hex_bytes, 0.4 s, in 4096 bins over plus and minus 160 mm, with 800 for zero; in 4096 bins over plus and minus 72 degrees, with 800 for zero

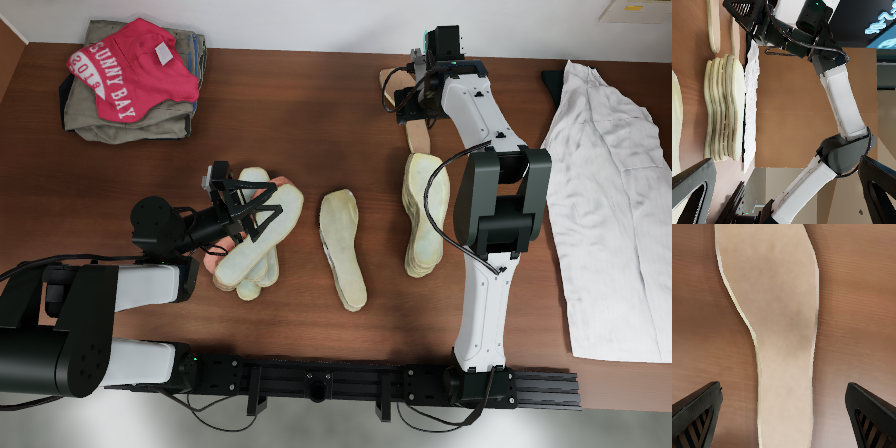R 180 752 511, -6 92 39, 99 1 14, 81. L -109 632 250, 92 1 39, -1 -100 5, 94. Camera 810, 0 95 31, 100 0 0

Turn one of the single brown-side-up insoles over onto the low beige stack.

8018017F97FD8047FF28D8038018028008027FE047
